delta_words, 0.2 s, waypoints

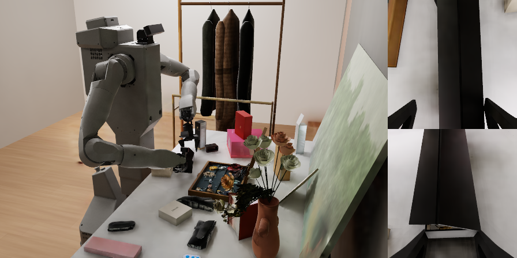R -46 870 1739, 14 59 80, 98 0 -17, 50. L -23 822 1880, 8 87 -49, -97 19 17, 72. Camera 888, 0 34 94, 100 0 0

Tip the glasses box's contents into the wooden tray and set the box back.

R left 3 down 1 away 1 tipaway 0 close 42 L right 26 up 16 near 3 ccw 1 tipright 3 close 1
